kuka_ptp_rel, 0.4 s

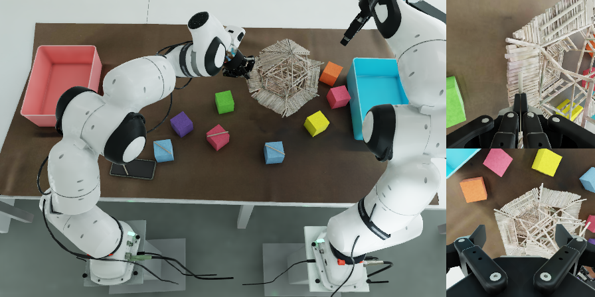R joints 11 11 -19 -82 17 86 121, 595 -382 338, -10 22 -97, -79 58 21, 88. L joints -40 22 1 -100 -31 140 -24, 569 -66 155, 8 -48 -88, 14 -86 48, 3. Camera -175 9 1197, 39 0 -92, 3 -100 1

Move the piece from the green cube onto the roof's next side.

L: PTP_REL {A1 0.22, A2 1.15, A3 -0.58, A4 0.41, A5 -0.66, A6 0.92, A7 0.42}
L: GRIP(0.3)
